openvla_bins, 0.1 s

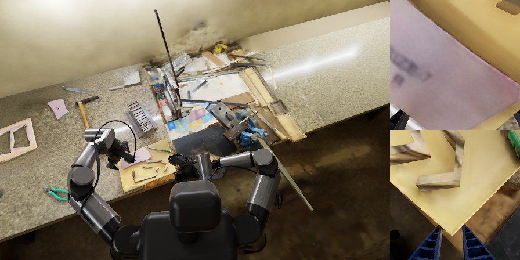R -103 224 1280, -55 19 81, 43 -77 47, 21. L -398 170 1310, 15 53 83, -43 80 -43, 101. Camera 1255, -1 -52 -86

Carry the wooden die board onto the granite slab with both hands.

124 129 128 128 129 128 43 124 128 128 128 129 128 254
